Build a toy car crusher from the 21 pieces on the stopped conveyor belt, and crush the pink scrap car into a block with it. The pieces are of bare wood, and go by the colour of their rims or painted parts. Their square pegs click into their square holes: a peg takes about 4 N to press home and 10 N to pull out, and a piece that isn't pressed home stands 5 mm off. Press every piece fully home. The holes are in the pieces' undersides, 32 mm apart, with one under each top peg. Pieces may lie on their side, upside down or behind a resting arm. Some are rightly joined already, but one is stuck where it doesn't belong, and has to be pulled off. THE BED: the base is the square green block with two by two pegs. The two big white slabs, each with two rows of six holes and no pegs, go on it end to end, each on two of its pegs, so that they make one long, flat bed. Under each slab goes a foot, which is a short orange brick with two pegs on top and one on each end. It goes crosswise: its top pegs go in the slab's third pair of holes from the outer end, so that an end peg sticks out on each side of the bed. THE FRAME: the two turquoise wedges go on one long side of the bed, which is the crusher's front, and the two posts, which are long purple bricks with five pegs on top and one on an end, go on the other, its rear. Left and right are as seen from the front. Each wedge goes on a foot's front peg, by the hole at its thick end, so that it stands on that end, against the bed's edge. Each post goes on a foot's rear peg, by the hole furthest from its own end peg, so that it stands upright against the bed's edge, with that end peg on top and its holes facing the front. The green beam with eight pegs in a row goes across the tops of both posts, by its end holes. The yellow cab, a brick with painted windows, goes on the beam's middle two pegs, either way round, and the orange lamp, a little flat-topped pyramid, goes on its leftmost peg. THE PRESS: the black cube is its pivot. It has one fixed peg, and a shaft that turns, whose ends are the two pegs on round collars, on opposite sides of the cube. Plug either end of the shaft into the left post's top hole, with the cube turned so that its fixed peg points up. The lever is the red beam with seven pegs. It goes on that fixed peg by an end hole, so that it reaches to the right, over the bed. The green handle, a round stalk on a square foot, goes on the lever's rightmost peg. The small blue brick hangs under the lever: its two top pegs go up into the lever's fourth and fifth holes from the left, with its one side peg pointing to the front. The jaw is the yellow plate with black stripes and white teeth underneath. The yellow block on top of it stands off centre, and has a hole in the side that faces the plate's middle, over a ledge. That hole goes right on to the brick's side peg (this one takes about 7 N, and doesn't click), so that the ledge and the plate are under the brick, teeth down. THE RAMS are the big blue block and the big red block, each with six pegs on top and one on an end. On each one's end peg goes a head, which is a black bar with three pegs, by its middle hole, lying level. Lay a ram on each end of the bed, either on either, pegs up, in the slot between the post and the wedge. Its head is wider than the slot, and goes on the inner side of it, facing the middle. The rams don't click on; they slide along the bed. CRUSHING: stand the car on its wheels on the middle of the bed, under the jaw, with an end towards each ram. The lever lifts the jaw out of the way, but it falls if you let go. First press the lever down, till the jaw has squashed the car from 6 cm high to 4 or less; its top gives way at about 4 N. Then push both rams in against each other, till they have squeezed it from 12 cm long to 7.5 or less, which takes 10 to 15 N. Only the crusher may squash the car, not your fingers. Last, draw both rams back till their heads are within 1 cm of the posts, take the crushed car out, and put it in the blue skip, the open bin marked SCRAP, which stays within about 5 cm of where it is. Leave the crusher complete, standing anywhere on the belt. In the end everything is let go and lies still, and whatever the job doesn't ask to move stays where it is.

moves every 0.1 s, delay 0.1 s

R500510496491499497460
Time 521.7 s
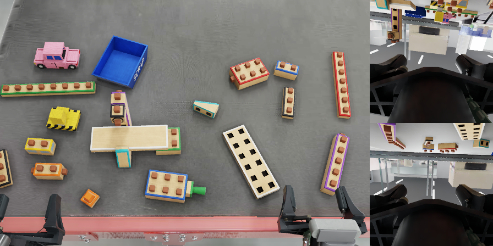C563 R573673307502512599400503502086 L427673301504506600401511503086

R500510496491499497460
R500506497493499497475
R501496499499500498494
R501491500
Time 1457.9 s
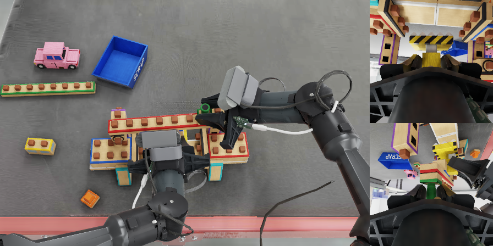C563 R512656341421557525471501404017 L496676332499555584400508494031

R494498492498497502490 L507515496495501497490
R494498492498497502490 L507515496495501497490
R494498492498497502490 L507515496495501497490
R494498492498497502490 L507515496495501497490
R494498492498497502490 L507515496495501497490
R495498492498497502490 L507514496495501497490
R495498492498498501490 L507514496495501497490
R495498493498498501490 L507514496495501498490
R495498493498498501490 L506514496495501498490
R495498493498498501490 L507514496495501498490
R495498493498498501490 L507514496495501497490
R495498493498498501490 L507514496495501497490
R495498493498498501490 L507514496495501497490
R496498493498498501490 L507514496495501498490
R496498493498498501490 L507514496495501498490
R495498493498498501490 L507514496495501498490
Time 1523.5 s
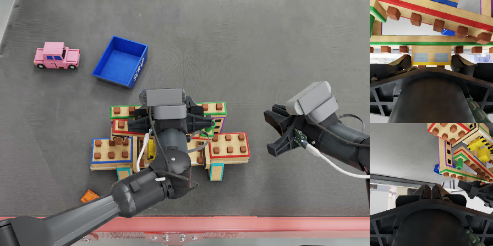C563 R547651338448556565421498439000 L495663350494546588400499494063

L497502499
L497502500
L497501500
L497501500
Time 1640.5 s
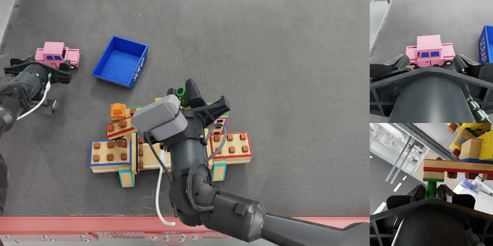C563 R503636343493520598417553483018 L415696400505553585600504491075

R486487500505491501500 L496480501504496496500
R486488500504491501500 L496480501504496496500
R486488499504491501500 L497480501504496496500
R486487499504491501500 L497480501504496496500
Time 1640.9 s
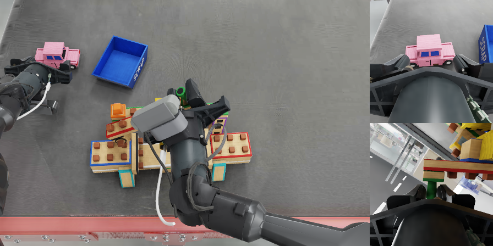C563 R503636343493520598417553483018 L415696400505553584600504491075

R486487500504491501500 L496480501504496495500
R486488500504491500500 L496480501504496496500
R486487499505491501500 L497480501504496496500
R486487499504491501500 L497480501504496496500
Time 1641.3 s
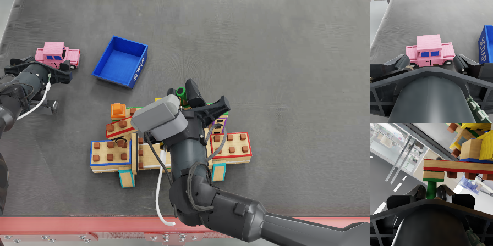C563 R503636343493520598417553483018 L415696400505553585600504491075

R486488500504491501500 L497480501504496496500
R486487500505491501500 L496480501504496496500
R486487499504491501500 L496481500503496496500
R486488499504491501500 L497481500503496495500
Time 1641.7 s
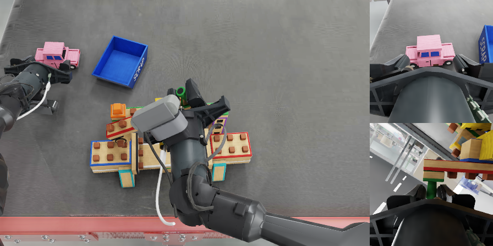C563 R503636343493520598417553483018 L415696400505553585600504491075

R486488500504491501500 L497480501504496495500
R486487500504491501500 L496480501504496496500
R486487499504491501500 L496480501504496496500
R486488499504491501500 L497480501504496496500
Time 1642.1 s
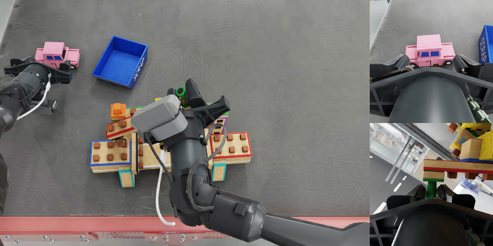C563 R503636343493520598417553483018 L415696400505553584600504491075

R486487500505491501500 L497480501504496496500
R486487500504491501500 L496480501504496496500
R486488499504491501500 L497481501504496496500
R486487499505491501500 L497481501504496496500
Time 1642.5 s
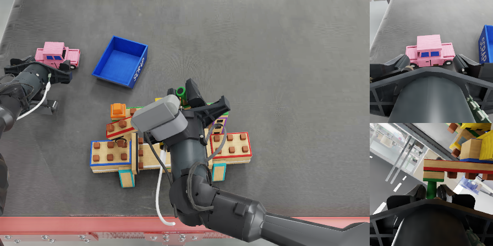C563 R503636343493520598417553483018 L415696400505553585600504491075

R486487500504491501500 L496481500503496495500
R486488499504491501500 L496481500503496495500
R486487499505491501500 L497481500503496495500
R486487500504491501500 L497480501504496496500
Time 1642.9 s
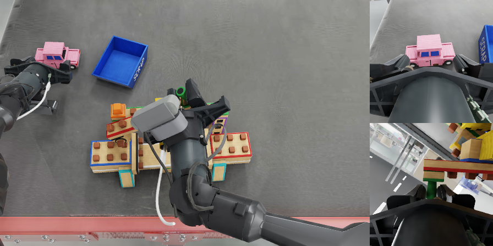C563 R503636343493520598417553483018 L415696400505553584600504491075

R486488500504491501500 L497480501504496496500
R486487499505491501500 L496480501504496496500
R486487499504491501500 L496480501504496496500
R486488499504491501500 L496480501504496496500
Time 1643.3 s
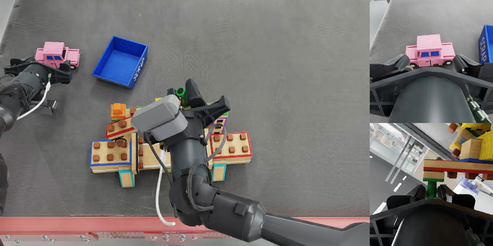C563 R503636343493520598417553483018 L415696400505553584600504491075

R486487500505491501500 L497480501504496496500
R486487500504491501500 L497480501504496495500
R486488499504491501500 L496480501504496495500
R486488499504491501500 L496481501504496496500
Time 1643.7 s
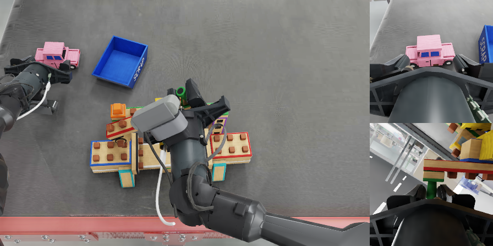C563 R503636343493520598417553483018 L415696400505553585600504491075

R486487499504491501500 L497481500503496496500
R486487499505491501500 L497481500503496496500
R486487500505491501500 L497481500503496495500
R486488499504491501500 L497480501504496496500
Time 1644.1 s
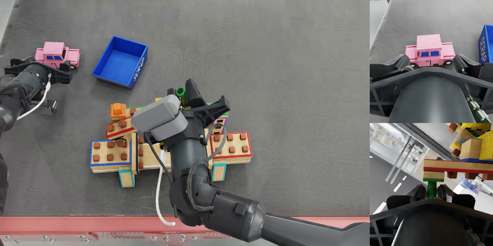C563 R503636343493520598417553483018 L415697400505554584600504491075

R486488499504491501500 L497480501504496496500
R486487500504491501500 L496480501504496496500
R486487499504491501500 L496480501504496496500
R486487499505491501500 L497480501504496495500
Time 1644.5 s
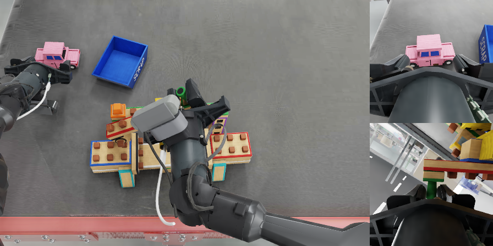C563 R503636343493520598417553483018 L415696400505553584600504491075

R486488500504491501500 L497470492504493499500
R486488499504491501500 L498460483504490503500
R486488499504491501500 L497456472504487505500
R486487499504491501500 L495456468504487505500
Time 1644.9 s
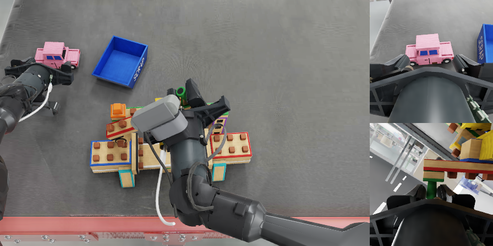C563 R503636343493520598417553483018 L417692396499554584599509495075

R486487500504491501500 L493462469503487505500
R486487500504491501500 L492472479503490502500
R486488499504491501500 L491478481502491502500
R486487499505491501500 L490482481502492501500
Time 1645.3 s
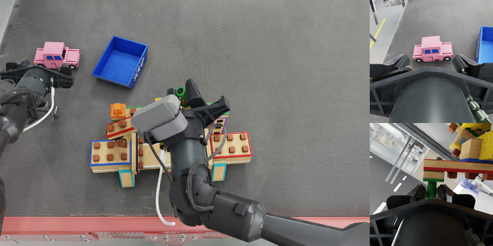C563 R503636343493520598417553483018 L417687390491553584599516501075

R486487499504491501500 L491483480502492501500
R486488499504491501500 L492483482502493500500
R486488499504491501500 L492484486502494500500
R486487500504491501500 L494488491502495500500
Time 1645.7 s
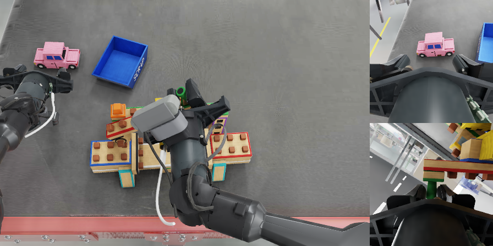C563 R503636343493520598417553483018 L417685385486553584598518505075

R486487500504491501500 L495492495501497500500
R486487499505491501500 L496493496501497499500
R486487499505491501500 L496494497
R486488499504491501500 L497497498501498499500
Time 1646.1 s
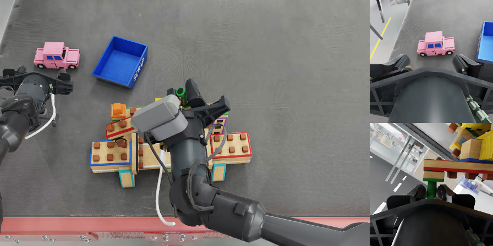C563 R503636343493520598417553483018 L417685384486554583598519504075

R486488499504491501500 L497497498
R486487500504491501500 L497497497
R486488500504491501500 L497496497500498498500
R486487499505491501500 L497496497500497498500
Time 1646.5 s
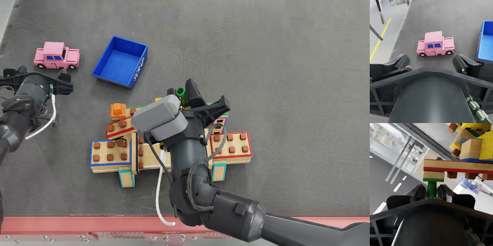C563 R503636343493520598417553483018 L417686384486553583598520503075

R486487499504491501500 L496495497501497498500
R486488499504491501500 L496494498501497498500
R486487500505491501500 L496494498501497498500
R486487500504491501500 L496494498501497498500
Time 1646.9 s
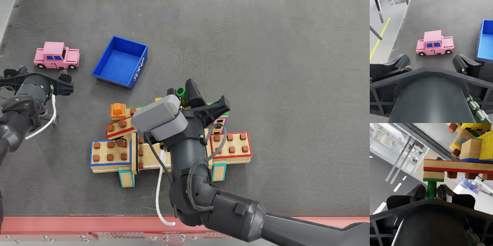C563 R503636343493520598417553483018 L417686384486554583598520503075

R486488499504491501500 L496494498501497498500
R486487499505491501500 L496493498502497498500
R486487500504491501500 L496493498502497498500
R486488499504491501500 L495493498502496497500
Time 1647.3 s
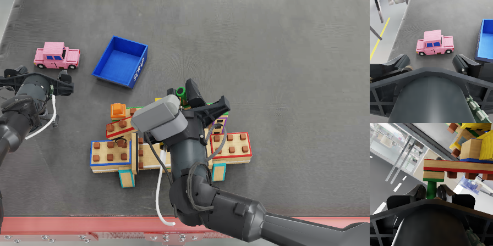C563 R503636343493520598417553483018 L417686384486554583598520503075

R486488499504491501500 L496494497501497498500
R486487500504491501500 L496494497501497498500
R486487500505491501500 L496494497501497498500
R486487499505491501500 L496494497501497498500
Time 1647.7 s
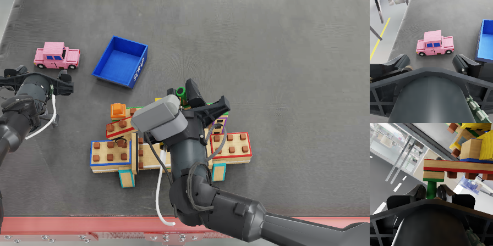C563 R503636343493520598417553483018 L417686384486554583598520503075

R486488499504491501500 L496494497501497498500
R486488500504491501500 L495494498501497498500
R486487500504491501500 L496494498501497498500
R486487499504491501500 L496494498502496498500
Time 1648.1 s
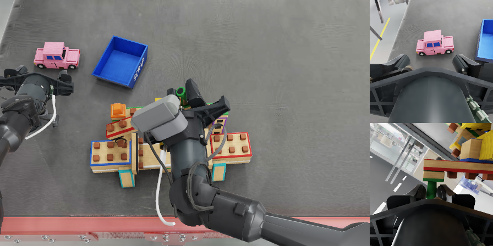C563 R503636343493520598417553483018 L417686384486554583598520503075

R486487499504491501500 L495493498502496498500
R486487500505491501500 L496493498502496497500
R486488500504491501500 L495494497501497498500
R486488499504491501500 L495494497501497498500
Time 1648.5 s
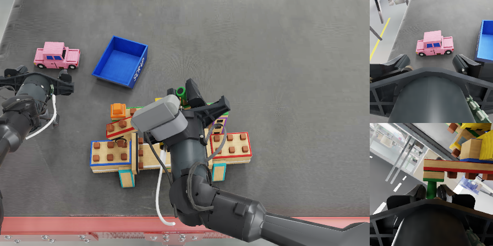C563 R503636343493520598417553483018 L417686384487554583598520503075

R486487499504491501500 L495494497501497498500
R486487499504491501500 L495494497501497498500
R486488500505491500500 L495494497501496498500
R486487500505491501500 L495494497501496498500
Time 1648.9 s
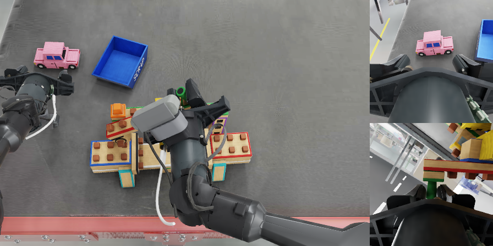C563 R503636343493520598417553483018 L417686384487554583598520503075

R486488499504491501500 L495494497501496498500
R486488499504491501500 L495494497501497498500
R486487500504491501500 L495493497501497498500
R486488500504491501500 L495493498501496498500
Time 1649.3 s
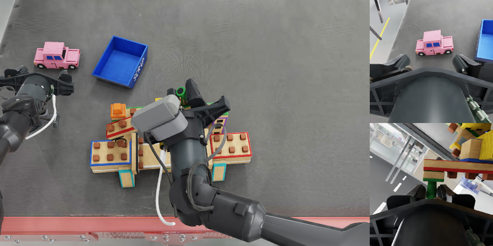C563 R503636343493520598417553483018 L417686384487554583598520503075

R486487499504491501500 L495493498502496498500
R486488499504491501500 L495493498502496498500
R486487500505491501500 L495493498502496498500
R486487500504491501500 L495494497501497499500
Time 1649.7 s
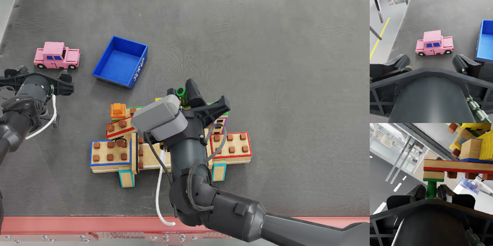C563 R503636343493520598417553483018 L417686384487554583598520503075

R486488499504491501500 L495494497501497498500
R486487499505491501500 L495494497501497498500
R486487500504491501500 L495494497501496498500
R486488499504491501500 L495494497501496498500
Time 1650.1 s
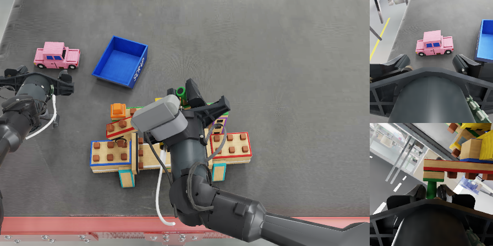C563 R503636343493520598417553483018 L417686384487554583598520503075

R486487499505491501500 L495494497501496498500
R486488500504491501500 L495493498501497498500
R486488499504491501500 L495493498501497499500
R486487499504491501500 L495493498502497498500
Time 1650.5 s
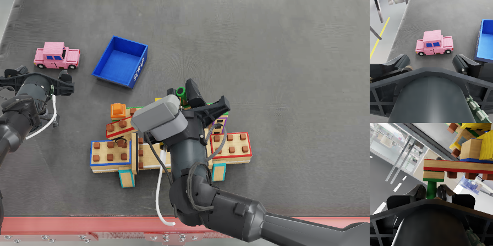C563 R503636343493520598417553483018 L417686384487554583598520503075

R486487500504491501500 L494493498502496498500
R486487499505491501500 L495493498502496498500
R486487499504491500500 L495494497501496498500
R486488499504491501500 L495494497501496498500
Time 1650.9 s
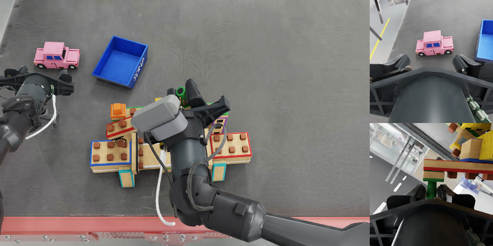C563 R503636343493520598417553483018 L417686384487554583598520503075

R486487499505491501500 L495494497501497498500
R486487500504491501500 L495494497501497498500
R486488499504491501500 L495493497501497498500
R486487499505491501500 L495498499500496498500
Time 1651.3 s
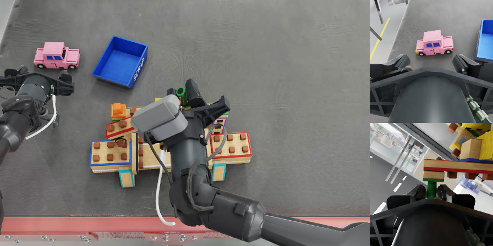C563 R503636343493520598417553483018 L417686384487554583598520503075

R486487500504491501500 L495501499500496498500
R486488499504491501500 L495503500500497498500
R486487499505491501500 L495499500501496498500
R486487500504491501500 L495498500500497499500
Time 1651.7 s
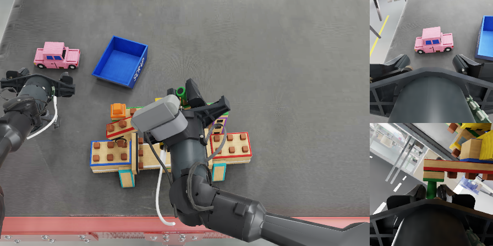C563 R503636343493520598417553483018 L417689384487556582598520502075

R486488499504491501500 L495499500500497498500
R486487499505491501500 L495500501500497499500
R486487500504491501500 L495499501501496498500
R486488500504491501500 L495495501501496498500
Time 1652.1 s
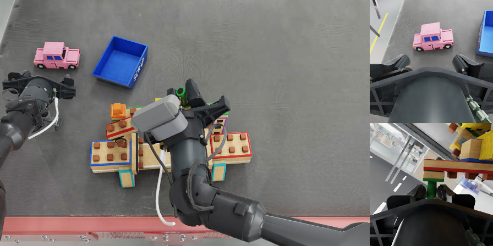C563 R503636343493520598417553483018 L417692384487558581598520502075

R486487499505491501500 L495492500502496498500
R486487499504491501500 L495490500502496498500
R486488499504491501500 L495490499502496498500
R486488500504491501500 L495490499502496498500
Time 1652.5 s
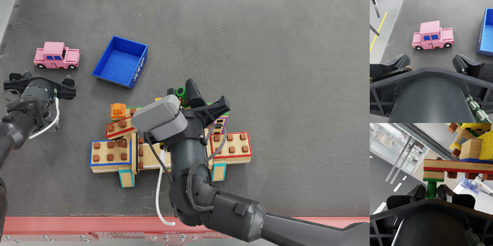C563 R503636343493520598417553483018 L417693385487558580598520502075

R486487499504491501500 L495490499502496498500
R486487499504491501500 L495490499502496498500
R486487500505491501500 L495490499502497499500
R486487500505491501500 L495490499502497499500
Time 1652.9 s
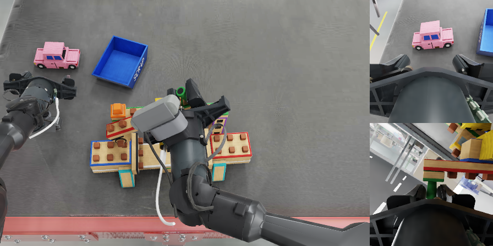C563 R503636343493520598417553483018 L417693385487558580598520502075

R486488499504491501500 L495490500502496498500
R486488499504491501500 L495490500502496498500
R486487499504491501500 L495490499502496498500
R486487499504491501500 L495490499502496499500
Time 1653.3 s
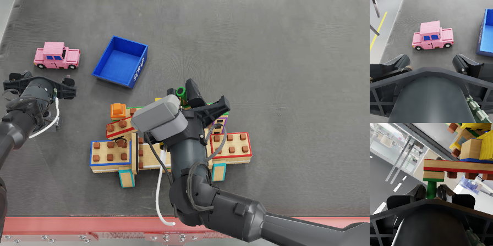C563 R503636343493520598417553483018 L417693385487558580598520502075

R486487500505491500500 L495490499502497499500
R486487500505491501500 L495482491504497499500
R486488499504491501500 L495473484505496499500
R486488499504491501500 L496469475505496499500
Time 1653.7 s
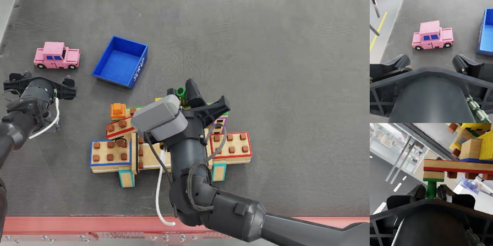C563 R503636343493520598417553483018 L418692383487558581598521501075

R486487499504491501500 L496469472505496499500
R486487500504491501500 L495474473504496499500
R486488500504491501500 L493481481503495499500
R486487499505491501500 L493486483502495499500
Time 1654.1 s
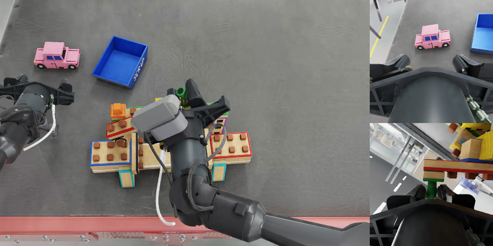C563 R503636343493520598417553483018 L419685377487555582598520501075

R486487499505491501500 L492489484501495499500
R486488499504491501500 L492490483501495499500
R486488499504491501500 L493491485501495499500
R486487500504491501500 L493492487501495499500
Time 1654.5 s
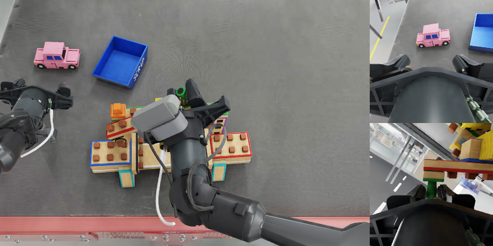C563 R503636343493520598417553483018 L419683372487555582598521502075

R486487500504491501500 L494496491501496499500
R486487499505491501500 L494499494500496499500
R486487499505491501500 L495501496500496498500
R486488499504491501500 L495502497499497498500
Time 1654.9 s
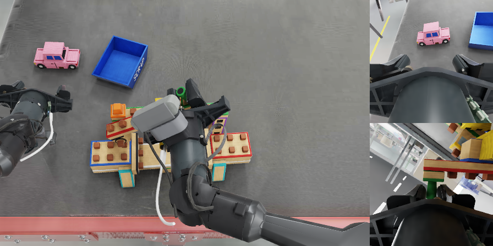C563 R503636343493520598417553483018 L419684371487555582598521502075

R486488499504491501500 L495501497500496498500
R486487500504491501500 L495501497500497499500
R486487500504491501500 L495501497500496498500
R486487499505491501500 L495501497500497499500
